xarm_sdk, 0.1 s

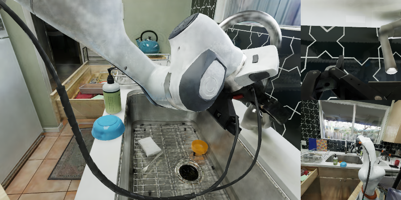R 645 -522 140, 55 -56 -62, 71 70 0, 89. Camera 147 -477 369, 72 51 -46, 59 -81 2
arm.set_servo_cartesian([645.1, -522.1, 140.1, -179.7, 51.7, 134.9])
arm.set_gripper_position(850)

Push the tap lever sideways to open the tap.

arm.set_servo_cartesian([652.3, -540.0, 129.6, -179.7, 52.0, 135.7])
